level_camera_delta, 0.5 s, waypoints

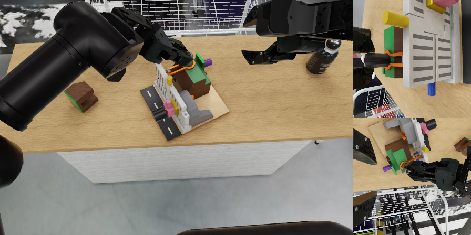R 148 431 409, -42 72 54, 3 -59 81, 50. L 32 581 485, 63 71 32, -45 -1 89, 23. Camera 827, 0 89 45, 100 0 0

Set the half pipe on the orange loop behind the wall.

R500500500500500500501 L500513500500500500477
